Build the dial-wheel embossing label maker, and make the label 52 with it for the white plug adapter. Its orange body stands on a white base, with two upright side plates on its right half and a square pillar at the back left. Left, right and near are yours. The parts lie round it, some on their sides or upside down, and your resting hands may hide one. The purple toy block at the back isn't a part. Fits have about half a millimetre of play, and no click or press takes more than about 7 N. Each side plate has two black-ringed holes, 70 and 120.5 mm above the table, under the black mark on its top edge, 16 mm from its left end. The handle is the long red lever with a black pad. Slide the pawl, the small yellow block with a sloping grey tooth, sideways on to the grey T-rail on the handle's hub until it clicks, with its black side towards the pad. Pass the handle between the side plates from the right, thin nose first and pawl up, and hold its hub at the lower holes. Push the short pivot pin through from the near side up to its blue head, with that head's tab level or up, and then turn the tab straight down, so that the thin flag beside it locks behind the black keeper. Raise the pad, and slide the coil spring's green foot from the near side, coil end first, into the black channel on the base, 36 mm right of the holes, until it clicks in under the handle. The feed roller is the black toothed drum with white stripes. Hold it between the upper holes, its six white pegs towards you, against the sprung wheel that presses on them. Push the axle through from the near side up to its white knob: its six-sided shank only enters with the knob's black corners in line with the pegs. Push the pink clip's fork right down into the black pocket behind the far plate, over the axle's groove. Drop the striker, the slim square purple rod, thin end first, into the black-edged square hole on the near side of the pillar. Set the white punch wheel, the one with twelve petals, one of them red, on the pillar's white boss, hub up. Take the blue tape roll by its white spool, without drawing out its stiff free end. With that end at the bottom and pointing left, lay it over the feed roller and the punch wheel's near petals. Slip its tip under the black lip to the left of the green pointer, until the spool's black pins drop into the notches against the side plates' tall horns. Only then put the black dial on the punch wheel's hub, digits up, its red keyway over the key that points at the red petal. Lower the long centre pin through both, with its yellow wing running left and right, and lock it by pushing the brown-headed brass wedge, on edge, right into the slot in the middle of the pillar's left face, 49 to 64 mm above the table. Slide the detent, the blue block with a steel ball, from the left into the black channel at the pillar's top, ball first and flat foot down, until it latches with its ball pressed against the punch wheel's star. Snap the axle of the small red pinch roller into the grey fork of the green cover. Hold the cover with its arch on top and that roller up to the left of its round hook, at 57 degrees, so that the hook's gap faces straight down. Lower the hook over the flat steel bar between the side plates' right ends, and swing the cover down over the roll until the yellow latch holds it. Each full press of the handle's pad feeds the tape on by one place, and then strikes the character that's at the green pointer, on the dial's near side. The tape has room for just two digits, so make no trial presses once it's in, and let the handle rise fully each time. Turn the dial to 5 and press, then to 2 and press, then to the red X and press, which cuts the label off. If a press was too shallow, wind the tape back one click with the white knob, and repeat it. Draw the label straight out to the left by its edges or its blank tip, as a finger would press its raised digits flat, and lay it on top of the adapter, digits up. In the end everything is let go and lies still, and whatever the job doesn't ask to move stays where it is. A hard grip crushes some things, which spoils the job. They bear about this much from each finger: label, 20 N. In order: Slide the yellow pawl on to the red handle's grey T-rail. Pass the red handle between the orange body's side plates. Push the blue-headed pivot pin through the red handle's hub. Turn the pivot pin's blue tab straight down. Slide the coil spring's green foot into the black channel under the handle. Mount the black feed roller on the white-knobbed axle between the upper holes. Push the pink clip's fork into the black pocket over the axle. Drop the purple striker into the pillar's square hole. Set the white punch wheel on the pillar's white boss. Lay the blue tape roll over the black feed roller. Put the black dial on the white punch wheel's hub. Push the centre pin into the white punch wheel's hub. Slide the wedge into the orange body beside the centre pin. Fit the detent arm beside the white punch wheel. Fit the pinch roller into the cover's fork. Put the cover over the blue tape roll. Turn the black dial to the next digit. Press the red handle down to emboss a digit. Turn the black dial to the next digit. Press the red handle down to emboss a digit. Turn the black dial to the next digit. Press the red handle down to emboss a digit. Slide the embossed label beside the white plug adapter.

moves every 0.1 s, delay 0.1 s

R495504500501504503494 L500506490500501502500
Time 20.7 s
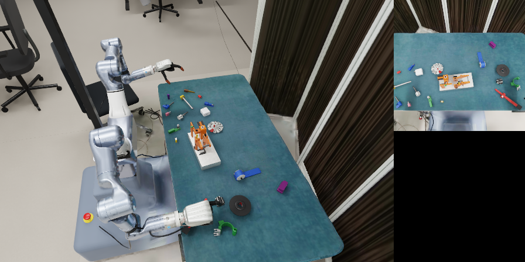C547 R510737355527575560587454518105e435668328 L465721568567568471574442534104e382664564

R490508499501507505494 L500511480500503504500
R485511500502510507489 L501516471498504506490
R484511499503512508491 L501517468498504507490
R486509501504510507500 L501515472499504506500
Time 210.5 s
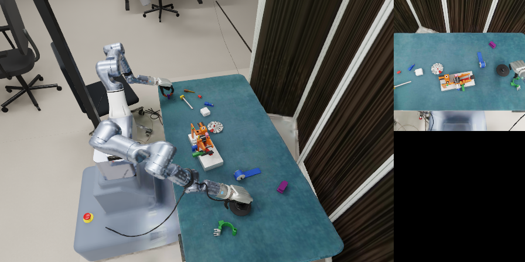C547 R540755368475596510593521531058e470649355 L447774584519592465587501550013e384671564

L500500500500500500492
L500500500500500500492
L500500500500500500492
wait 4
L500488500
L500475500
L505469494501504499492
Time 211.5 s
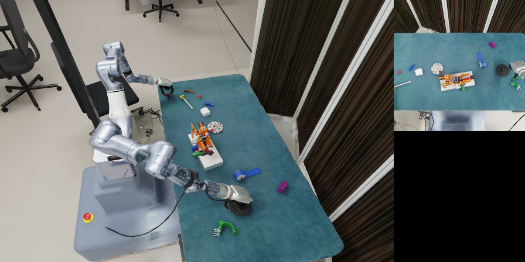C547 R540755368475596510593521531059e470649355 L447770584519591464587502549013e384667564

L508469486501508500492
L513478476501512500492
L516487472501515500492
L512494475500512500492
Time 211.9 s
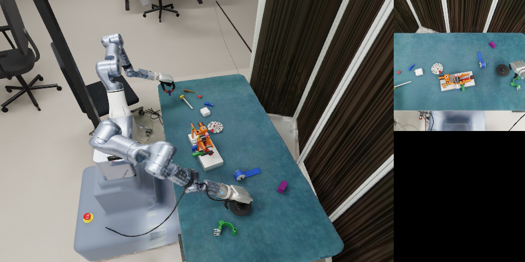C547 R540755368475596510593521531059e470649355 L452760575513592462594501535013e386658564

L512493477500512500492
L514492472500514500492
L513493475501512500492
L512493476500512500492
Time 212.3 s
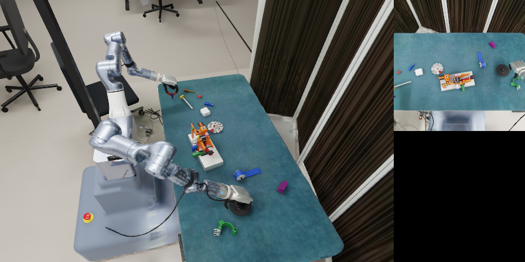C547 R540755368475596510593521531059e470649355 L458757564507592460598501518013e390655565

L513493473500514501492
L513493476501512500492
L513493475500512500492
L514493473500514500492
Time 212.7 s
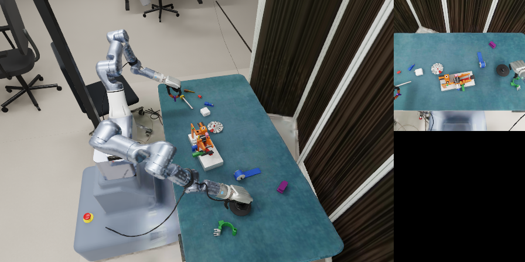C547 R540755368475596510593521531059e470649355 L462755555500591460600501503013e394653564

L514493476501512500492
L512493476501512500492
L514492472500514500492
L513493475500512500492
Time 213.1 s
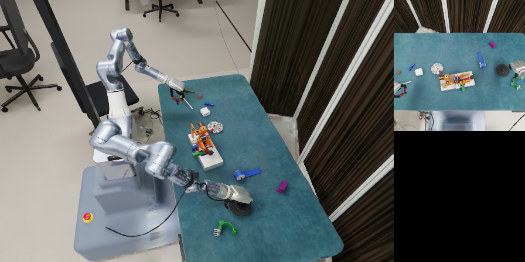C547 R540755368475596510593521531059e470649355 L468751542492591460598501482013e401650564

L513494477501512500492
L514493473501514500492
L513493476501513499492
L513493476501513500492
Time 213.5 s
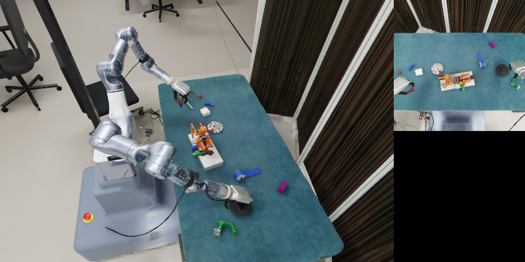C547 R540755368475596510593521531059e470649355 L474748532485592463594501465013e408648562

L514493473500514501492
L514493475500512499492
L512494476501512499492
L514493472500514500492
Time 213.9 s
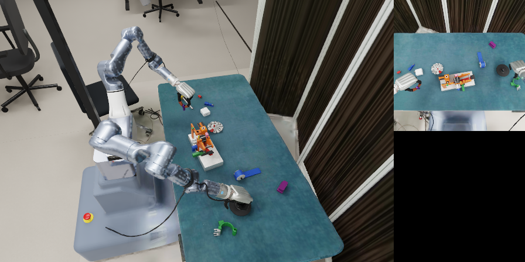C547 R540755368475596510593521531059e470649355 L479746522478591466586502450013e416647559

L514492474500513499492
L513493474501513499492
L514493472501514500492
L513493474500513499492
